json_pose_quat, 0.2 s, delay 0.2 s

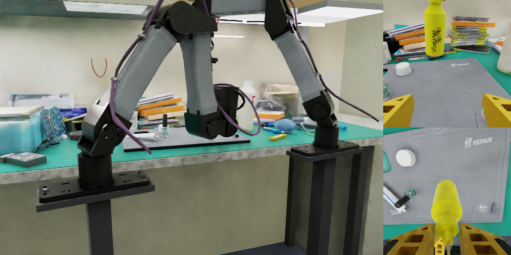R 350 -87 189, 10 7 -99, -28 -96 -10, 20. L 232 -70 86, 96 -27 -4, -28 -96 -2, 65. Camera -582 382 238, 89 -42 -19, -43 -90 -1
{"right": {"position": [0.350, -0.087, 0.189], "rotation": [0.042, -0.988, 0.142, -0.044], "gripper": 0.020}, "left": {"position": [0.232, -0.070, 0.086], "rotation": [0.089, 0.714, -0.107, 0.686], "gripper": 0.065}}

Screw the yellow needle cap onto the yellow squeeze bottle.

{"right": {"position": [0.329, -0.106, 0.209], "rotation": [0.041, -0.997, 0.027, -0.060], "gripper": 0.009}, "left": {"position": [0.291, -0.103, 0.087], "rotation": [0.117, 0.693, -0.117, 0.702]}}
